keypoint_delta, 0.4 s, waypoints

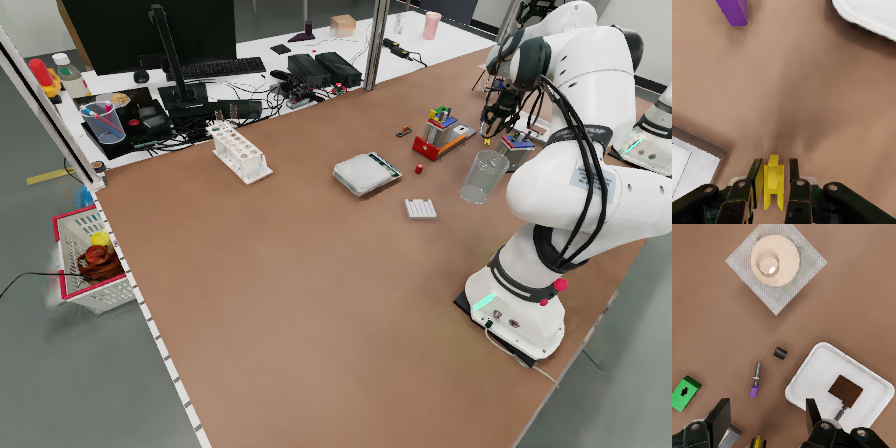R 766 361 1340, 0 100 0, 99 0 -17, 66. L 672 637 1098, 0 100 1, 95 0 -31, 26. Camera 672, 6 75 66, 100 -8 0

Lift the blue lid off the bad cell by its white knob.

R500500500495500501504500500 L499437454503499487498499515
